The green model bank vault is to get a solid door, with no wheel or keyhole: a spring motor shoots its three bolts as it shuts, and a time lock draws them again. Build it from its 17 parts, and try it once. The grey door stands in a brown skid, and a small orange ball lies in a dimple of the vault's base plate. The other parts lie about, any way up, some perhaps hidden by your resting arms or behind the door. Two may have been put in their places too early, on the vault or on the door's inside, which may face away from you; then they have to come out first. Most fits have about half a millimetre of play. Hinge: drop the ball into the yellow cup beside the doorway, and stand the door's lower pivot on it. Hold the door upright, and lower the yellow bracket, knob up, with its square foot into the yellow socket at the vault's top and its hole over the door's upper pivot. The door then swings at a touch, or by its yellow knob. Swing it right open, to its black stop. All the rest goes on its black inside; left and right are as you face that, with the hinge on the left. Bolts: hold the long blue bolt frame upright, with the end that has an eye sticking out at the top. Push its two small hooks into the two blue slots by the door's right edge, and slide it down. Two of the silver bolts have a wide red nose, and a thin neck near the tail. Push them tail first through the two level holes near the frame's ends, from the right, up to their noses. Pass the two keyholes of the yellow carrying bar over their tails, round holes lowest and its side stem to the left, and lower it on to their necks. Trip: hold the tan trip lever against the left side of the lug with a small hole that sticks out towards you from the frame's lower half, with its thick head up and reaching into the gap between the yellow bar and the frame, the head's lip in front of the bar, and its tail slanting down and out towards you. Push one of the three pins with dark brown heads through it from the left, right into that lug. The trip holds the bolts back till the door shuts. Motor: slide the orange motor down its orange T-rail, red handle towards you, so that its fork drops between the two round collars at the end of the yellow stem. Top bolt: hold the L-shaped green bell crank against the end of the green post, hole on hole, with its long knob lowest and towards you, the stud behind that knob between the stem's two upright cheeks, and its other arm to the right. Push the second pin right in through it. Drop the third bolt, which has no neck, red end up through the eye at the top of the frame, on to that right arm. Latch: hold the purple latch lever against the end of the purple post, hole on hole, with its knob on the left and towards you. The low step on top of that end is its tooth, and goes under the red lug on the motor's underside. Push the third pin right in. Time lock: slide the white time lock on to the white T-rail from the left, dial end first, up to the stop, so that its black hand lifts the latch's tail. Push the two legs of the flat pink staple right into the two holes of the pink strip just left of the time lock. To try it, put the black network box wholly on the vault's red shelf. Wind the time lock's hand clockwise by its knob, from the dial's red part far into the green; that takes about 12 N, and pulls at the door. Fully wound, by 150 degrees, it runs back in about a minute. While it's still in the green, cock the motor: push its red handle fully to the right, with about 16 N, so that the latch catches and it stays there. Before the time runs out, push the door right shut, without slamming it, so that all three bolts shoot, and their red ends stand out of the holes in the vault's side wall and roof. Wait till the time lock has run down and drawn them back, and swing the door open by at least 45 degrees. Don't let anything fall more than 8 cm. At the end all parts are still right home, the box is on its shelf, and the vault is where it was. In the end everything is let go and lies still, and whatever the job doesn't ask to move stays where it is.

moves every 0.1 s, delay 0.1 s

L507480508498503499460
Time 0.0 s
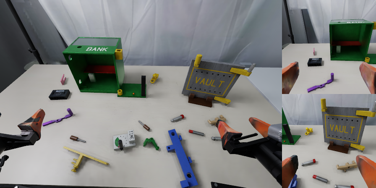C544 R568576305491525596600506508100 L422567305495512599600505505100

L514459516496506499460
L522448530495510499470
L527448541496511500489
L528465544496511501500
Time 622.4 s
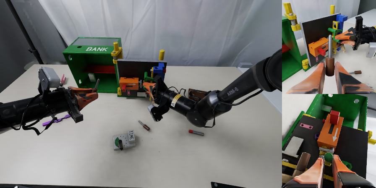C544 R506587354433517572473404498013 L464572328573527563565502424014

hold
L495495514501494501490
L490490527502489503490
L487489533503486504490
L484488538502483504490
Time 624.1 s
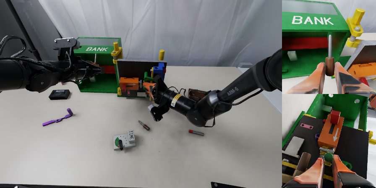C544 R506587354433518572473404498013 L459569360526550582596484479014

L533514489478496491490
L537514485478499491490
L527509488485501494490
L528507486486502495490
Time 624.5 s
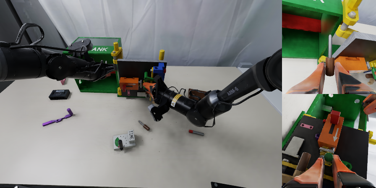C544 R506587354433518572473404498013 L470574356529565570595469489014

L532506483485503494490
L529505485487503495490
L531504481486504494490
L534504479486505494490
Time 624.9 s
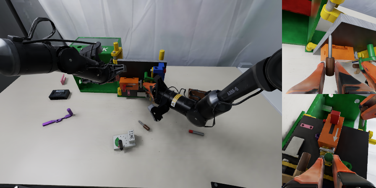C544 R506587354433518572473404498013 L479577352535573559592461493014

L532502480487505495490
L534501477487506495490
L535501475486507494490
L534500476486507494490
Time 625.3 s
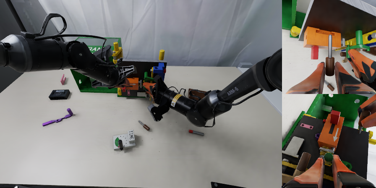C544 R506587354433518572473404498013 L488578346542577548589455495014

L533500476487508495490
L531499478489508496490
L528498480490507496490
L523498482491506497490
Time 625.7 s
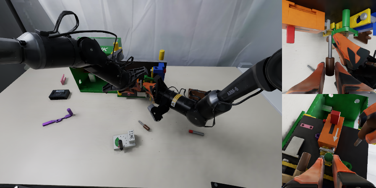C544 R506587354433518572473404498013 L500579339550580532585448497014

L515497488495505498490
L511497496496504499490
L509498503497504499490
L509498505497504499490
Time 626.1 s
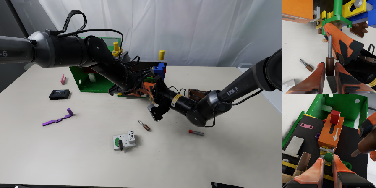C544 R506587354433518572473404498013 L504580337553581527584446498014

L507498504498503499490
L504497505
L502496506
L501495507
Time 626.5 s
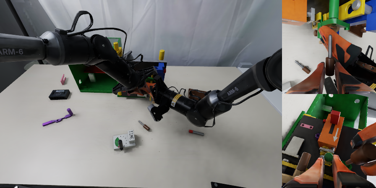C544 R506587354433518572473404498013 L506580340554581524583445498014

L500495506
L500495503
L500496501
L500496499
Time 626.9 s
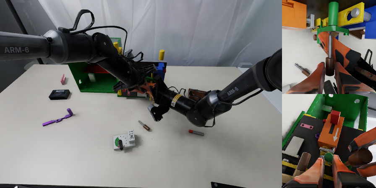C544 R506587354433518572473404498013 L507580341554580524583444498014

L500496499
L500496498
L500496498
L499496498
L499496498
L500496498
L500496499
L499496498
L499496498
L499496498
L499496498
L500496498
L500496499
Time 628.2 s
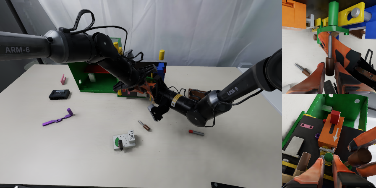C544 R506587354433518572473404498013 L506580341554581523583445498014

L500496500
L500496500
L500496500
L500496500
L500496500
L500496500
L500496500
L500497500
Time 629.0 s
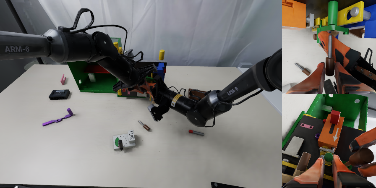C544 R506587354433518572473404498013 L506580341554581523583445497014

L500498500
hold
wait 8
L501500503
L502499505
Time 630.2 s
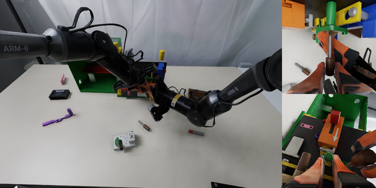C544 R506587354433518572473404498013 L507579341555580523583445497014

L502500505
L501503503
L500506501
L499507500
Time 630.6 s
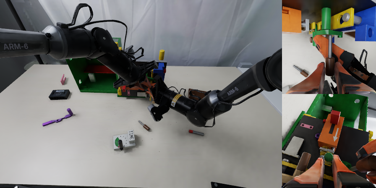C544 R506587354433518572473404498013 L507577342555580524583444496014

L499506500
L500506500
L500506500
L500506500
L500506500
L500506500
L500506500
L500505500
L500503500
hold
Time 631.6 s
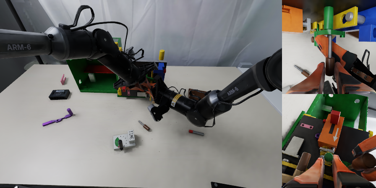C544 R506587354433518572473404498013 L507579343555580523583445496014

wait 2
L500501500
hold
L500501502
L500500503
L500500503
L499500503
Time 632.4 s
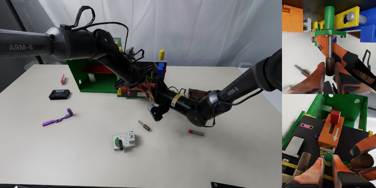C544 R506587354433518572473404498013 L507579343554581523583445497014

L500500503
L500500503
L499500503
L499500503
L499500503
L500500503
L500500503
L499500503
L499500503
L500500503
L500500502
L499500502
hold
L500500503
L500500505
L500500504
L500499504
L500500504
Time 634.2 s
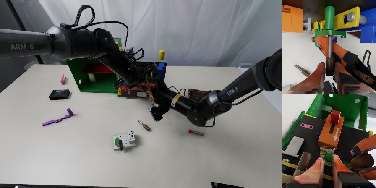C544 R507588354433518572473404499013 L507579343554581522583445497014

L500500504
L500500504
L500500504
L500500504
L500500504
L500500504
L500500504
L500499504
L500499503
L500499503
L500500501500500500490
L501500498
L501500500
L500500503
L500500502
L500499502
L500500502
L500500502
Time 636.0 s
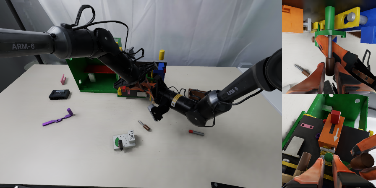C544 R507588354433518572473404499013 L507579343554581521584445497014

L500500502
L500500502
L500500502
L500500502
L500500502
L500500502
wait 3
L500500500
L501500498500501500490
L500500500
L499500503
L499499502
L500500502
L500500502
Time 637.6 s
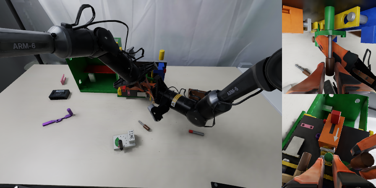C544 R507588354433518572473404499013 L507579343554581520584445496014

L500499502
L500499502
L500500502
L500500502
L500500502
L500499502
L500499502
L500500502
L500500502
L500499502
L501500502503498500490
L502500503506498500490
L501499505506497499490
L500498508506497499490
L499497510505497499490
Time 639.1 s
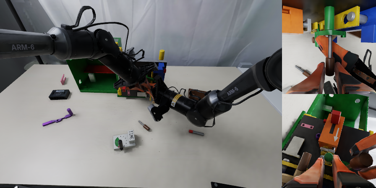C544 R507588354433518572473404499013 L507580343554581523584446495014

L498496511504497499490
L499495511505497499490
L500494512505497498490
L500495512505497498490
L500496512505498499490
L499496512504498499490
L498497513504497499490
L499496514504497499490
L499495514505497499490
L498495514505497499490
L498495514505497499490
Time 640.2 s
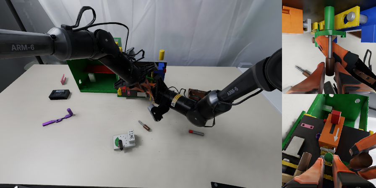C544 R507588354433518572473404499013 L507580343554581523584446494014

L499495514505497499490
L499495514505497499490
L499495514505497498490
L499495514505497498490
L498495514505497499490
L498495514505497499490
L499495514505497498490
L499495514505497499490
L499495514505497499490
L499495514505497498490
L499495514505497498490
L498495514505497499490
L498495514505497499490
L500496509504498499490
L501498505503498499490
L501498502503499499490
L501499502
L501500501
L502500501502499500490
L502500501
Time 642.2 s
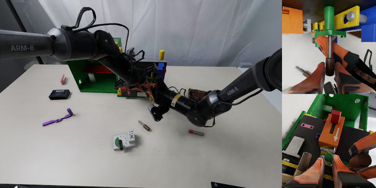C544 R507588354433518572473404499013 L507580343554581524584446494014

L502501501
L503501501
L503501501
L503502501
L503502500
L503502501
L504503501
L503502503
L502501505502498499490
L501500505502498499490
L501500505502498499490
L501500505502498499490
L501500505502498499490
L501500505502498499490
L501500505502498499490
L501500505502498499490
L501500505502498499490
L501500505502498499490
L501500505502498499490
L501500505502498499490
L501500505502498499490
L501500505
L501500505502498499490
L501500505502498499490
L501500501501499500490
L500499498500499500490
L500499495499500500490
L500499494
L500499491
L500500489
L500499487
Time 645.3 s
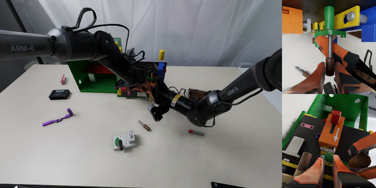C544 R507588354433518572473404499013 L507580343554581524584446494014

L500499486
L500499485
L500499486497501501490
L500498486497501500490
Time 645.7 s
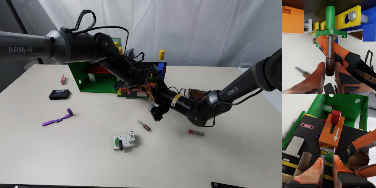C544 R507588354433518572473404499013 L507580343554580526584446494014

L500498486497501500490
L501498486497502501490
L501497487497502500490
L501497487
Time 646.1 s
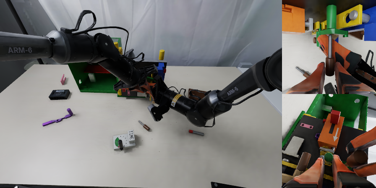C544 R507587354433517572473404498013 L507581343553581526584446495014

L501497487
L501497487
L501497487
L501497487
L501498487
L501499490
L501500494
